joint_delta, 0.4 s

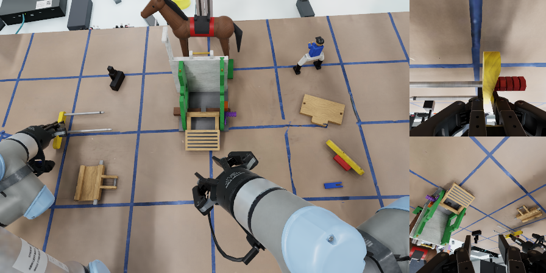R joints 120 -108 136 -160 -85 168, 332 -4 269, 53 41 -75, -67 74 -7, 43. L joints -53 -120 -137 26 65 207, 570 493 39, 70 0 -71, -1 100 -1, 14. Camera 175 -20 791, 40 4 -91, -2 -100 -5

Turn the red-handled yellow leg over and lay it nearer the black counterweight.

R500500500500500500501 L499484502515501499487
